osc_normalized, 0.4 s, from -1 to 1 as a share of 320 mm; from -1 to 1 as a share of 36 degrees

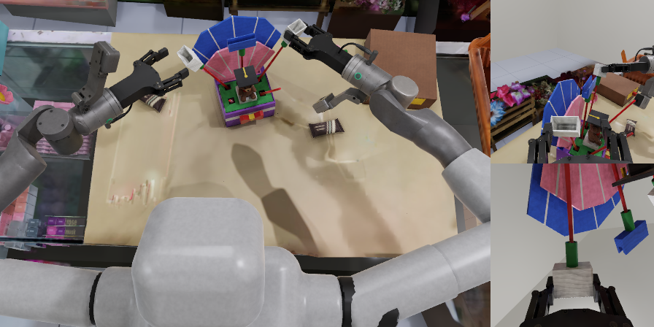R 557 -139 253, 64 76 -5, -70 62 36, 45. L 455 116 285, 66 -74 -13, -73 -67 13, 63. Camera 2 -45 1040, 31 1 -95, 2 -100 -1

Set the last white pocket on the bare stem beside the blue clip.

[-0.001, 0.008, -0.016, 0.001, -0.001, -0.004, -0.75, 0.000, 0.000, 0.000, 0.000, 0.000, 0.000, -0.75]
